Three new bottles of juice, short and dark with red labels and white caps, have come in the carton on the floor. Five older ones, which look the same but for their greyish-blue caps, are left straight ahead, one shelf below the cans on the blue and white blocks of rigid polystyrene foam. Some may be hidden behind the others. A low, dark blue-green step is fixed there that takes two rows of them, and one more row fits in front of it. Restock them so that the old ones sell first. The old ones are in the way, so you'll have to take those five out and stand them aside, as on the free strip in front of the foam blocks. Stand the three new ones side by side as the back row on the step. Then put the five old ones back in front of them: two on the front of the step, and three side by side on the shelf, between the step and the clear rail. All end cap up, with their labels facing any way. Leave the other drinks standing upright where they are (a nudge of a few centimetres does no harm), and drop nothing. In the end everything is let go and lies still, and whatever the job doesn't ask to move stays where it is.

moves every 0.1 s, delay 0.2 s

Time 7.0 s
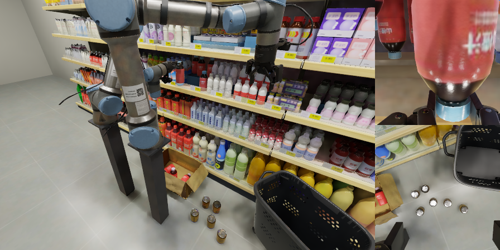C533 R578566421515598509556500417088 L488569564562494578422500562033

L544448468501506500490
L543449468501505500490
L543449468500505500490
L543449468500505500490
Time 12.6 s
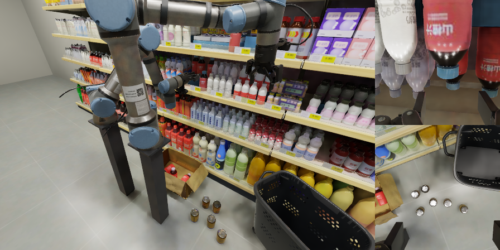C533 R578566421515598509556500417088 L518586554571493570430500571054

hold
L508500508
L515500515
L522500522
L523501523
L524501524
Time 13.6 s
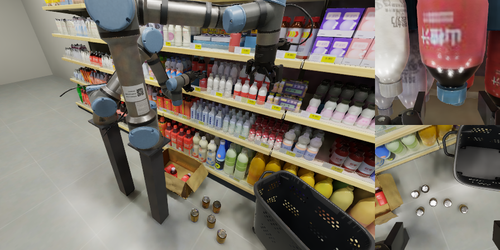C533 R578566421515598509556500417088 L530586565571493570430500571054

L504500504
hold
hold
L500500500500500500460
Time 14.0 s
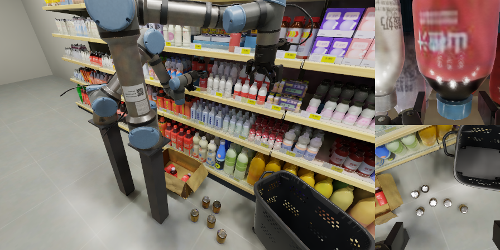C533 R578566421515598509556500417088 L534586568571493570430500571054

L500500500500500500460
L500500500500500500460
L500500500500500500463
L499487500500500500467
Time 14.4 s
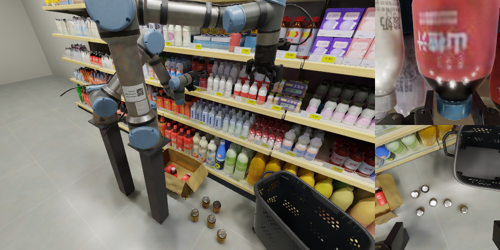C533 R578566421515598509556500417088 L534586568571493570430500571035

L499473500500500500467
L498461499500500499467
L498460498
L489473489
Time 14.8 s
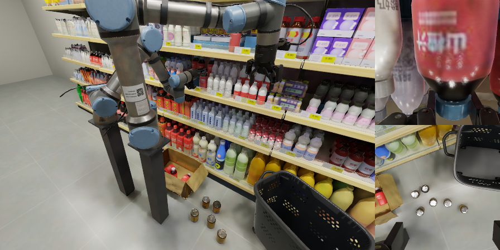C533 R578566421515598509556500417088 L533581568571494570430500571033

L480484480
L467495467
L461495461501499500490
L459492456
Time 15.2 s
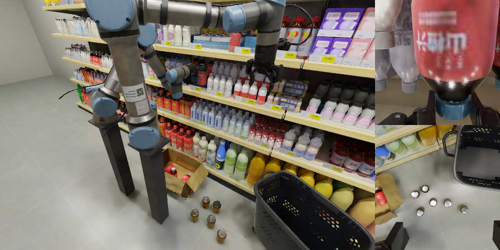C533 R578566421515598509556500417088 L528573564571494570430500571033

L461488455
L475472460
L489459465500501499490
L508442474500502499490
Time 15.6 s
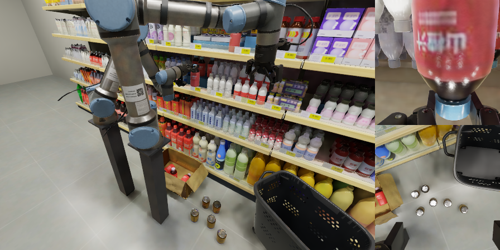C533 R578566421515598509556500417088 L514570549570494571429500570033

L517436478500503499490
L523430482500503499490
L523431482500503500490
L523431482500503500490
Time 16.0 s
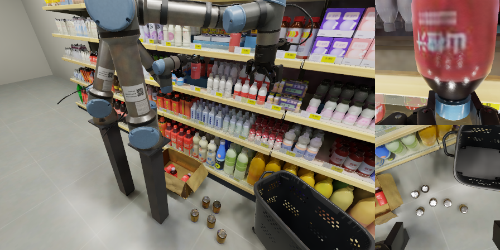C533 R578566421515598509556500417088 L517550539572494569431500572033

L523431482501503499490
L523431482501503499490
L523431482501503499490
L525433485500503500490
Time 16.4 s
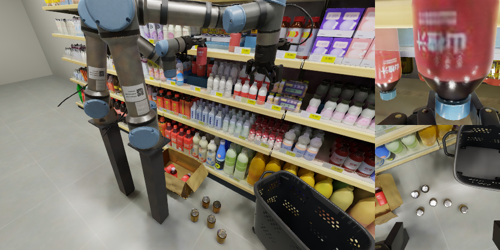C533 R578566421515598509556500417088 L526526533575494566434500575033

L528436489
L534452504
L539466516
L541485529500499500490
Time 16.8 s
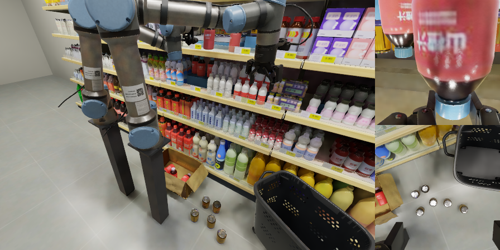C533 R578566421515598509556500417088 L535503529577494564436500577033

L540492533
L538499534500498500490
L537499534500497499490
L528507525
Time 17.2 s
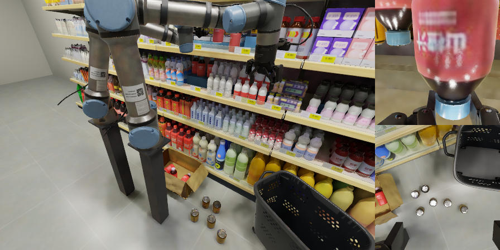C533 R578566421515598509556500417088 L550497539576494565435500576033

L519513518
L508523507
L503526503
L500528500
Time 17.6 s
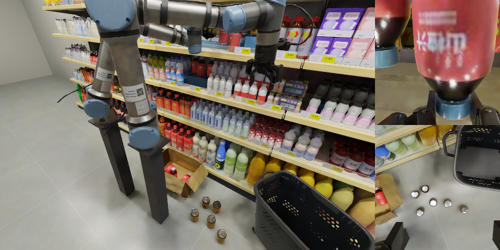C533 R578566421515598509556500417088 L560500547574493567433500574033

L500525500
L500515500
L500506499
hold
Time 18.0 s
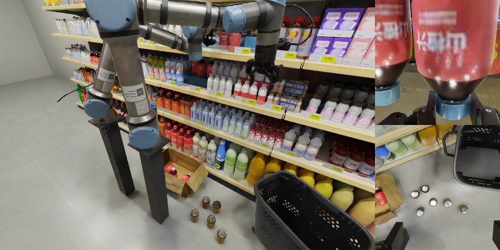C533 R578566421515598509556500417088 L560509548574493567433500574033

hold
L500500500500500500521
L500500500500500500521
L488500489500501500521
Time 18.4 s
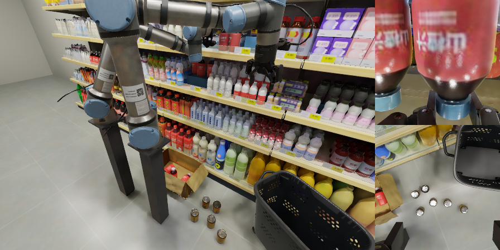C533 R578566421515598509556500417088 L560510548574493567433500574033

L477500479500501500514
L462499465500502500500
L456497460500503500500
L449503462
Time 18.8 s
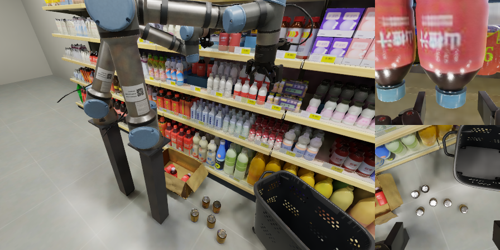C533 R578566421515598509556500417088 L555511543575493566434500575054

L447509467
L447525488500499500500
L449536504501497500500
L452547523501496500500
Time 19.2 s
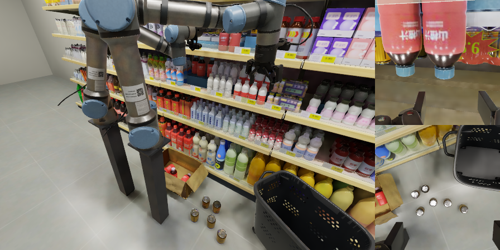C533 R578566421515598509556500417088 L537513530576494564436500577054

L454550527500495500500
L455551532500495500500
L456551531500494500500
L457552532500494500500
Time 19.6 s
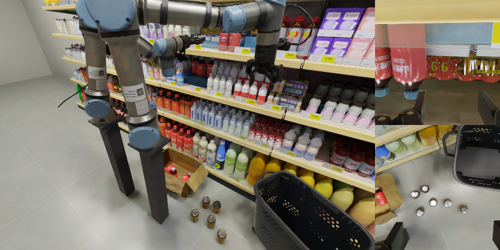C533 R578566421515598509556500417088 L519530537573493568432500573054

L457552532500494500500
L457553533500495500500
L458553533500495500500
L474545537500497500500
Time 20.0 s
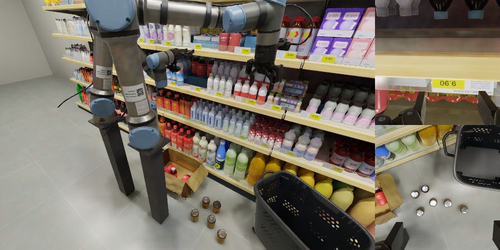C533 R578566421515598509556500417088 L503549549568493573427500568054

L489536541
L517521548500501500500
L535511551500503500500
L548503551500504500500
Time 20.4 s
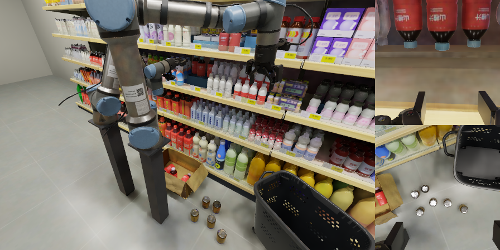C533 R578566421515598509556500417088 L495564563565493575425500566054

L547502549499505501500
L537501538499503500500
L527501528500503500500
L513502513
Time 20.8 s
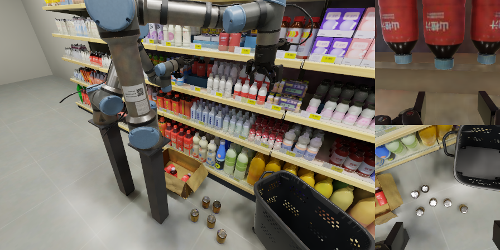C533 R578566421515598509556500417088 L511566581569493572428500569054

L505501506
hold
hold
L507500507
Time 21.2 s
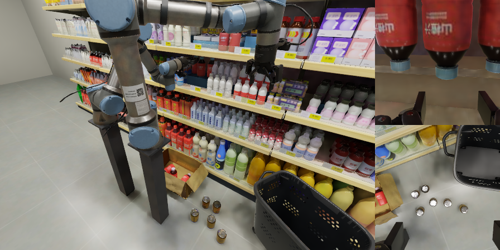C533 R578566421515598509556500417088 L516566586571493570429500571054

L515500514
L522500521
L523501522
L524501522
L525502522
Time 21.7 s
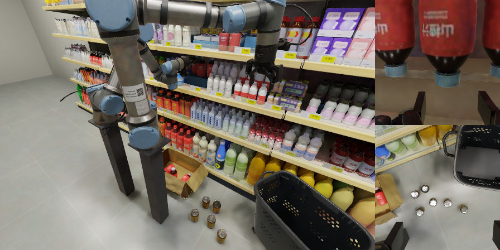C533 R578566421515598509556500417088 L521566591570493571429500571054

L521502519
L517501515
L509500508
L504500503
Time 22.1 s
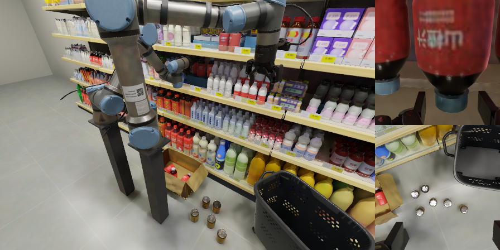C533 R578566421515598509556500417088 L529566599570493571429500571054

hold
hold
L501501499500500500460
L501501499500500500460
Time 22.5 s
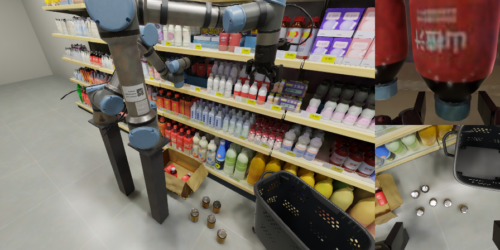C533 R578566421515598509556500417088 L531566600570493571429500571054

L500500500500500500460
L500499500500500500463
L496495496500500500467
L492492493500500500467
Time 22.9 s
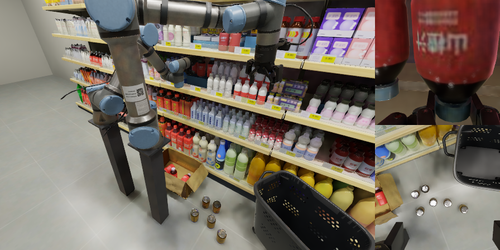C533 R578566421515598509556500417088 L531566600570493571429500571034

L479492480500500500467
L469495469
L459497459
L456497457500499500490
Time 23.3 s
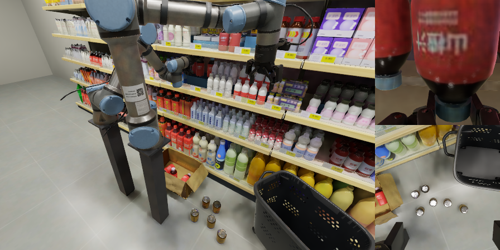C533 R578566421515598509556500417088 L527565595571493571429500571033

L455496455500497500490
L455496454500496500490
L455496454501496499490
L455497454501496499490
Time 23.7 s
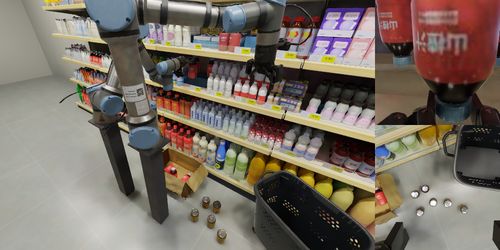C533 R578566421515598509556500417088 L511565580569494572428500569033

L463488455501496499490
L472479455
L494459462500500500490
L510448468500502500490
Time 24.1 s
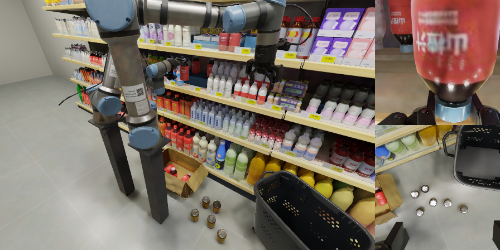C533 R578566421515598509556500417088 L496563563565493575424500565033

L525436473500503500490
L528436476500504499490
L531433477500504499490
L530434477501504499490
